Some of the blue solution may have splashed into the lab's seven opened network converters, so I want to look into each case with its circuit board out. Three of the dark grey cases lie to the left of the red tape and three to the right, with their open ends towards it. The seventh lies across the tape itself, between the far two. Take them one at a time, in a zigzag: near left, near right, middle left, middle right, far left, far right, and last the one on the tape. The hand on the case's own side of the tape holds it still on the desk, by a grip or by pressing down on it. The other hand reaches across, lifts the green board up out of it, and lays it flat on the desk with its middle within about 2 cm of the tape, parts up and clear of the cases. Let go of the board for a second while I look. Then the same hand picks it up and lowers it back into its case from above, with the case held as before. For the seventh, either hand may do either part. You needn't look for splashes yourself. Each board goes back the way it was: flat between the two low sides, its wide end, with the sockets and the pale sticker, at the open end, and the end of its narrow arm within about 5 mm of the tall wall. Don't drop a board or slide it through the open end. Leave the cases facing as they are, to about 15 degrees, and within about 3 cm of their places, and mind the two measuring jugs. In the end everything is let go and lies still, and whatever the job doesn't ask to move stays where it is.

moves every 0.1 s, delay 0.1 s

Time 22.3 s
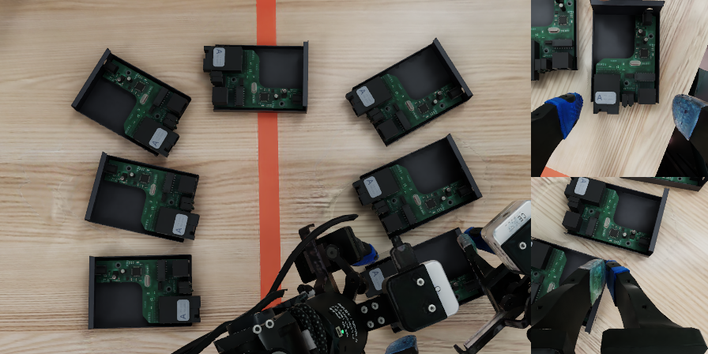C582 R545668265455571554577500564000e585589207 L530668252554581522539499408072e453615218

hold
R501502497 L499505499
R502504495 L499508499501499501500
R503506493 L499509498
R502505494 L500506498
R501505494 L499506499
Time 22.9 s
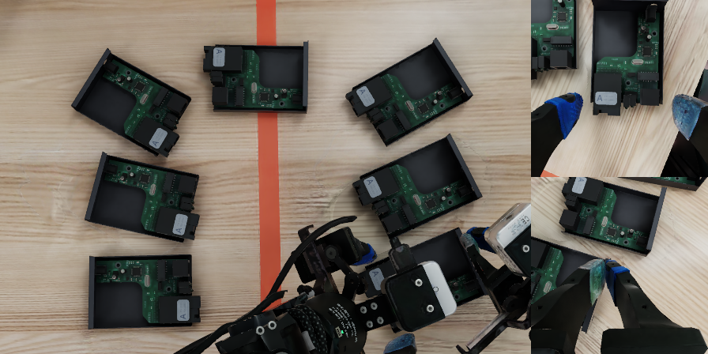C582 R546669265455570555577499564000e585589207 L530671252554581523539500408072e454615218

R501506494 L499507499
R502507492 L499509499
R501506493 L500507499501500501500
R501504495 L499504499
R500502496
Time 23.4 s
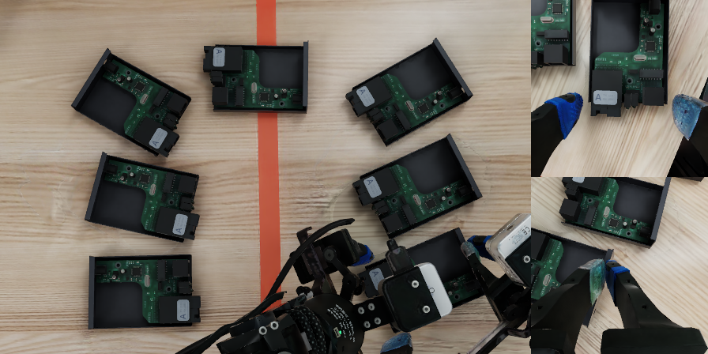C582 R547670264455570555577499564000e585590207 L530673252553581524539501408072e455615218

R500502496
R500502496
R500502496
R500502496
R500502497
R500502497
R500502497
R500502498
R500502498
R500502498
R500502498 L500500500500500500469
R500501498 L500501500500500500469
R500501498 L500500500500500500480
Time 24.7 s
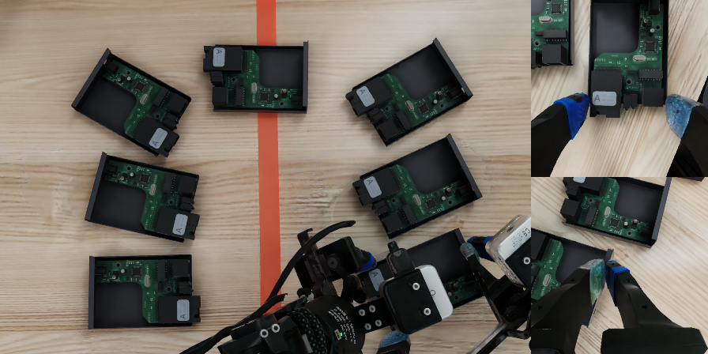C582 R547670263455570555577499564000e585590206 L530674252553581524539501408060e455615218

R500502498 L500500500500500500484
R500501498 L496497498499500500484
R500501498 L493494497499500500484
R500502498 L492487497
R501502498 L493482498499501500490
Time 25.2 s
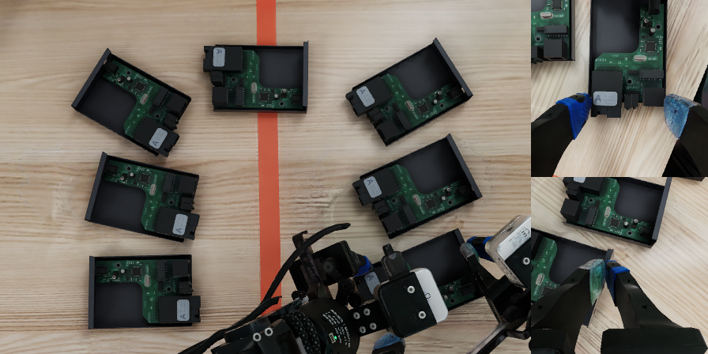C582 R547670263455570555577499564000e585590206 L528672251553582524539501408058e452615217

R501501498 L483482499
R500501499 L470485501499500498490
R500502498 L474493501
R501501498 L475496505
R501501498 L473495508501499499490
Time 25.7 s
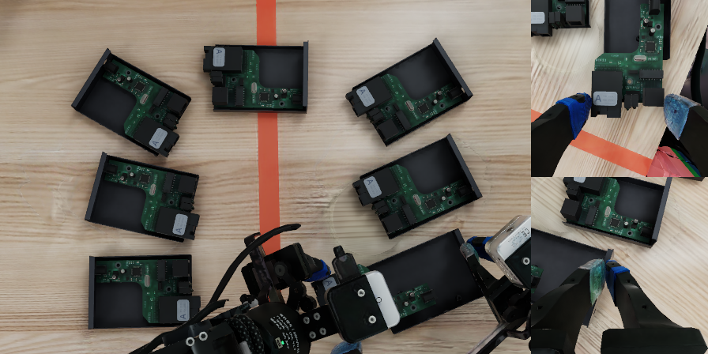C582 R547670263455570555577499564000e585590206 L518667249553582521538499408058e442612216

R500501499 L473498510
R500502498 L474499511
R501501498 L473499512
R500501498 L473501514502499500490
R500501498 L478503511
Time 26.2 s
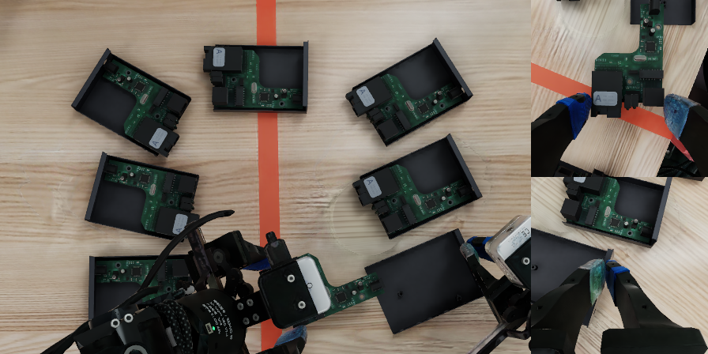C582 R547670263455570555577499564000e585590206 L505667253553582522539500408058e433607215

R500501499 L483505508501499500490
R501501499 L481508509
R501502499 L485506508
R501501499 L487505507
R501501499 L492502506
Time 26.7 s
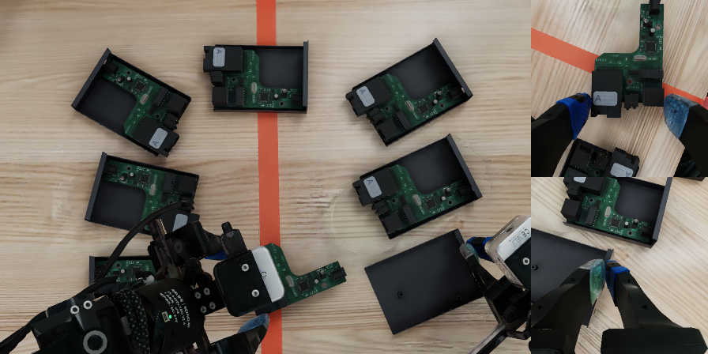C582 R546670263455570555577499564000e585590206 L497670255553582523539501408058e429605215

R501501499 L496503505
R501502499 L499504505
R501501499 L498506504
L500505504
R501501499 L500505503
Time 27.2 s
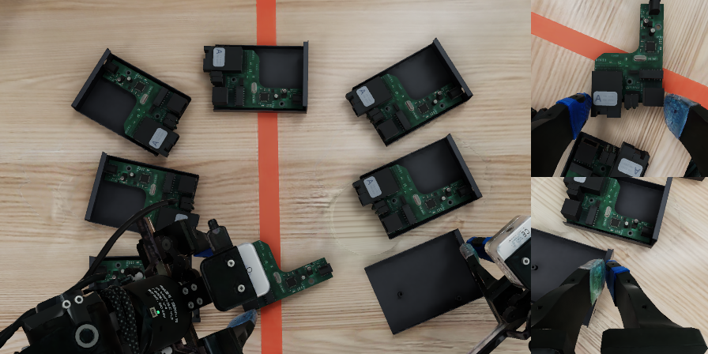C582 R546670263455570555577499564000e585590206 L495673256553582523540501408058e429604215

R501501499 L500504503
R501501499 L501502502501500499515
R501501499 L501500502501500500515
R501501499 L500500501500500500512
R501501499 L501499502
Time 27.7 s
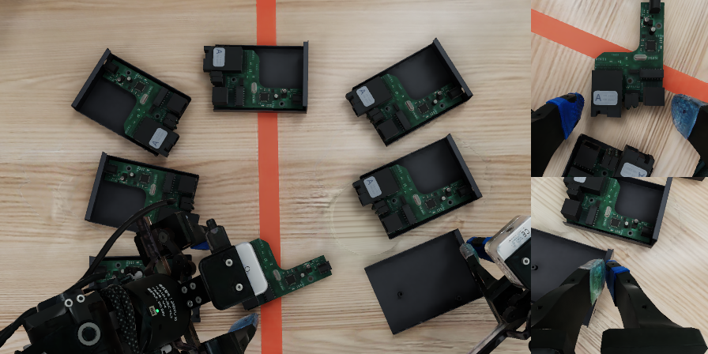C582 R546670263455570555577499564000e585590206 L495674256553581524540501408071e430605215

R501501499 L501499501
R501501499 L501499502
R501501499
hold
R501501499
R501501499
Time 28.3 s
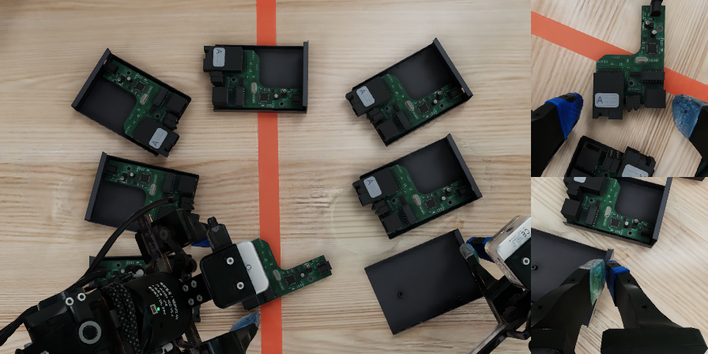C582 R546670263455570555577499564000e585590206 L495674257553581524540501408072e430605215

R501501499
hold
R501501499
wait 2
R501501499
R501501499
L500500500500500500469
R501501499 L500501500500500500469
L499501500500500500480
L499500500500500500484
L500493499500500501484
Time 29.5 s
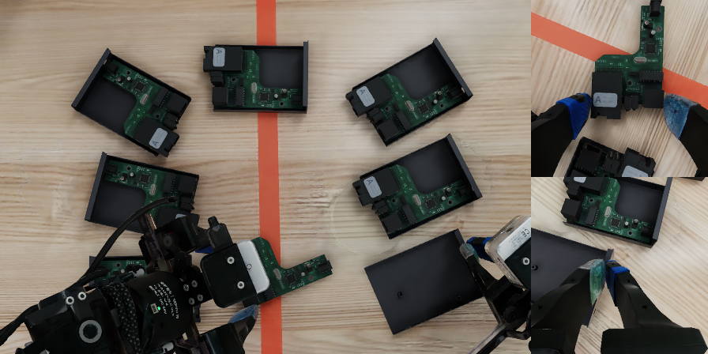C582 R546670263455570555577499564000e585590206 L495674257553581524540501408058e430605215

R501501499 L501486499500499501484
R501501499 L516479495500500499490
R501501499 L530475491
R501501499 L540481486499501497490
R501501499 L542488484498502497490
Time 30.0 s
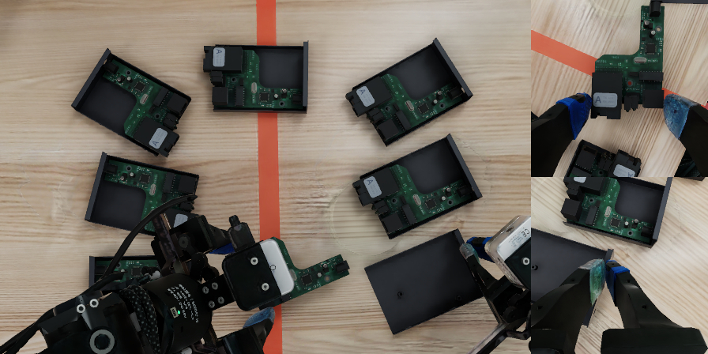C582 R546670263455570555577499564000e585590206 L501667255552582525541502409058e431606215

R501501499 L530495487
R501501499 L530498490
R501501499 L531500491
R501501499 L531499490
L525502495
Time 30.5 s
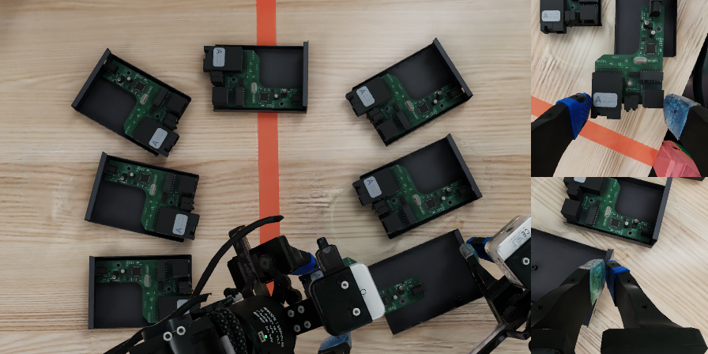C582 R546670263455570555577499564000e585590206 L517665251554581523539500408058e441611216

R501501499 L519505499502499500490
R501501499 L516506500
L514504500502499500490
R501501499 L512503500
R501501499 L509503501
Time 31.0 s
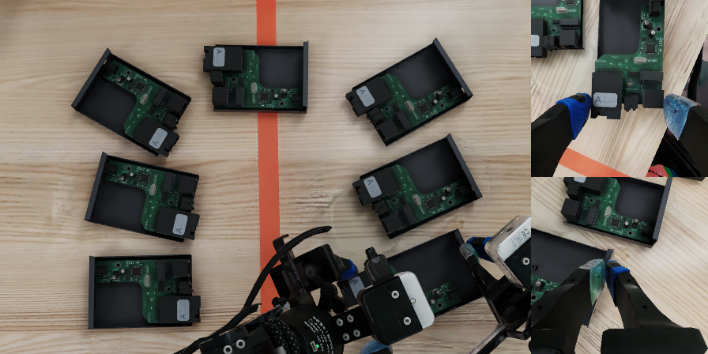C582 R546670263455570555577499564000e585590206 L525667250552582525541501409058e449614216

L506505501
L505505502
R501501499 L505505501500501499490
R501501499 L506505501
R501501499 L504503501
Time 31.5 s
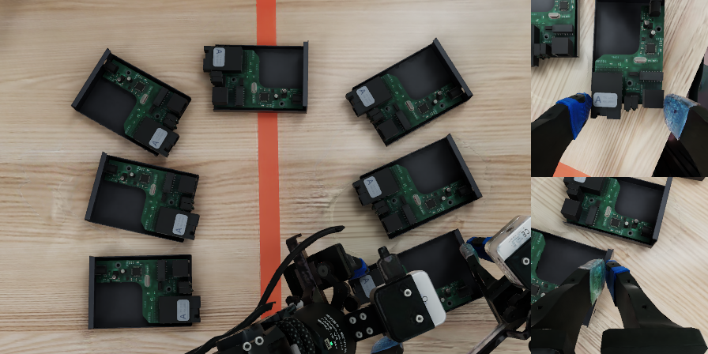C582 R546670263455570555577499564000e585590206 L528670250553581525541501409058e452615216

L503500500
L502499500
L502498500
hold
hold
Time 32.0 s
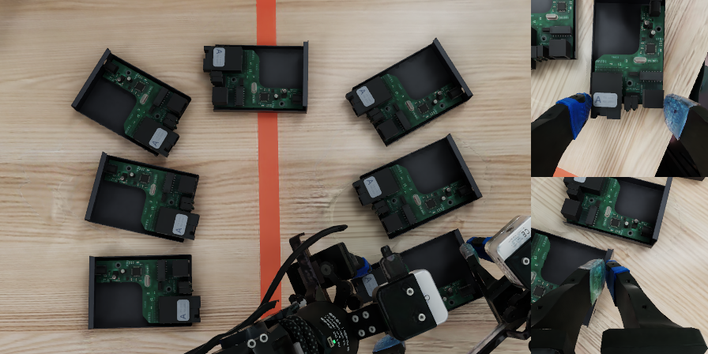C582 R546670263455570555577499564000e585590206 L528671251553581525540501409058e452615217

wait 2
R501501499 L501501501
L502502502500501498490
L503504502
L501506501
L503506501
L504506502
R501501499 L502505501
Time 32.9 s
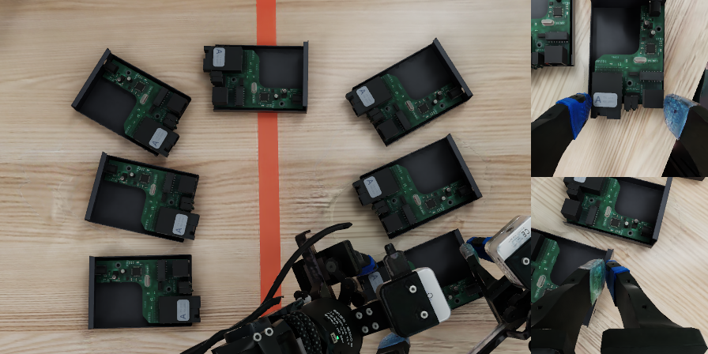C582 R546670263455570555577499564000e585590206 L530672251555580524539500408058e454615217

L500503501
hold
hold
R501501499
hold
R501501499
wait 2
L500500500500500500515
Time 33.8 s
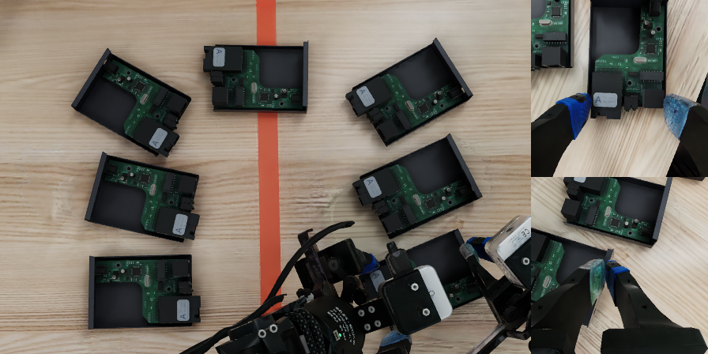C582 R546670263455570555577499564000e585590206 L530673251555580524540501408058e454615218

R501501499 L500499500500500500515
R501501499 L500500500500500500512
R501501499 L500500500
R500494505 L496492499
R499487512500501499500 L493485498499499501500
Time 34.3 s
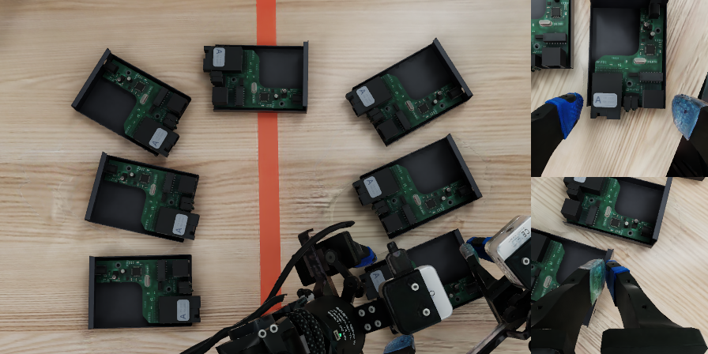C582 R546670263455570555577500564000e585590207 L530673252555580524539501408072e454615218

R487478514501496500500 L482477502500495500500
R476470517504492501500 L472473507501491498500
R466475518505490502514 L464481511501489498500
R463483517505491502507 L463490513501489498500
R466489513504493503500 L469495512501491499500
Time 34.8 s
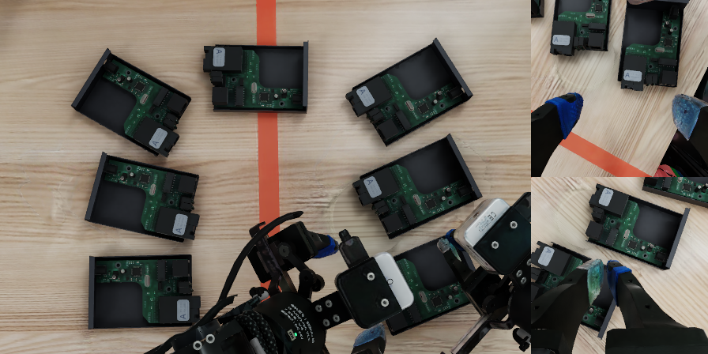C582 R539665264452574547570499572005e586588208 L520663255554578531548501413072e444612215

R466490512504493503509 L469497512501491499483
R466491514504492502512 L467498513501491498483
R467490514504493503508 L467500513500491499490
R468490514504493503515 L466500514500491499485
R467492513504492502515 L466498515501491499486
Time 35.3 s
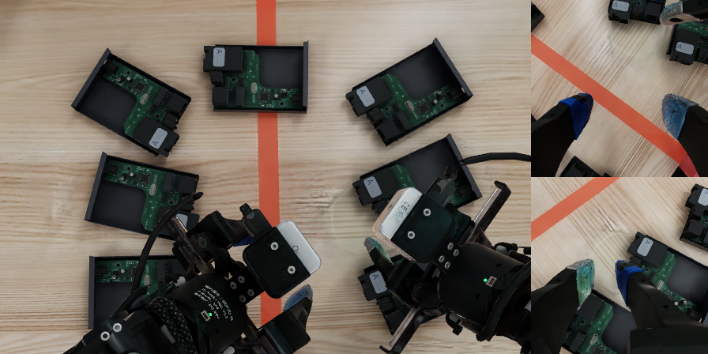C582 R523665266446574540559500581019e581595212 L505662261551576540561501420053e434608211

R469492513504493502509 L467499513501492500491
R470492513504493502515 L468499512501491499485
R469493513504493501514 L465500513501491499486
R470492513503494502508 L466501512501492500492
R470492512503493502515 L466500513501492500485
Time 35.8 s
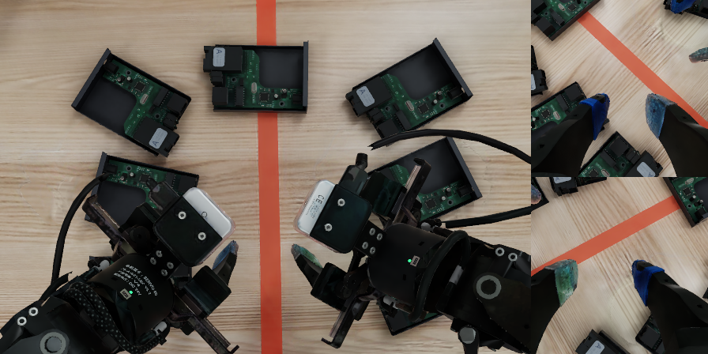C582 R508664267440573533547499588043e574601217 L490660268547574548571501430029e427603209

R469494513503493501514e479513512 L465501513500491499486
R469493513503494502508e479512511 L466501512500491500492
R469493513503494503515 L466502512501491500489
R470495515503493502514 L465502513501491499490
R471495512503493502509 L465503512500492500500
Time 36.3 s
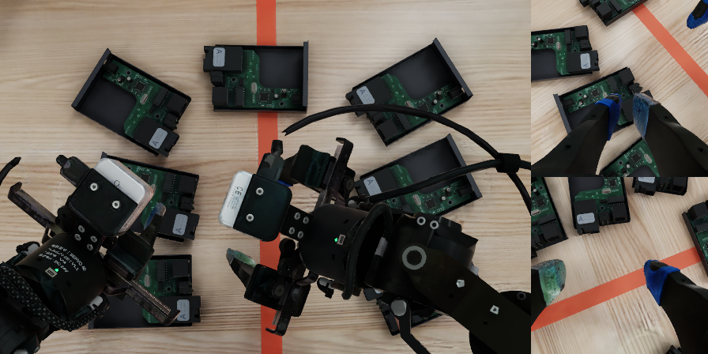C582 R494664269436573525535498594066e565607223 L475660274542572556580499440006e422598208

R474497512503495502500 L470505510501493501496
R479500512502497502500 L477507508501495500500
R481500511502498502500 L480508506500496500500
R484499510502499502500 L482506506500497501500
R487498509502499502500 L485504506500497501500
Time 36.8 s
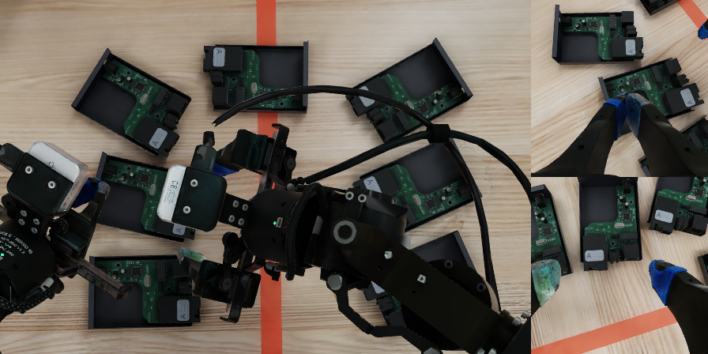C582 R483666271435573520526497596071e556609228 L464663278537571560585499448000e421596207

R491496509502500502500 L490502504
R495497509502500503500 L495503503
R497499509501500503500 L498505502
R498501508 L499507500
R497500508501500503500 L500508500
